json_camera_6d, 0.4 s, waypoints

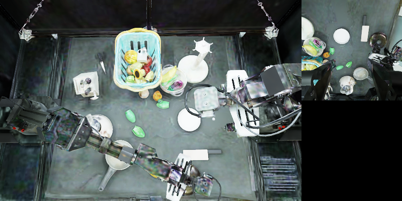R 199 35 575, -10 31 95, 5 95 -31, 61. L 125 288 786, 41 42 81, 34 -89 30, 45. Camera 910, 1 -31 -95
{"right": {"position": [0.199, 0.035, 0.575], "rotation": [0.994, -0.017, 0.110, 0.050, 0.951, -0.306], "gripper": 0.061}, "left": {"position": [0.125, 0.288, 0.786], "rotation": [-0.848, -0.151, 0.508, 0.338, -0.893, 0.298], "gripper": 0.045}}

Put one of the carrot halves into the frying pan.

{"right": {"position": [0.199, 0.035, 0.575], "rotation": [0.994, -0.017, 0.110, 0.050, 0.951, -0.306], "gripper": 0.061}, "left": {"position": [0.076, 0.297, 0.774], "rotation": [-0.884, -0.096, 0.457, 0.250, -0.923, 0.291], "gripper": 0.058}}
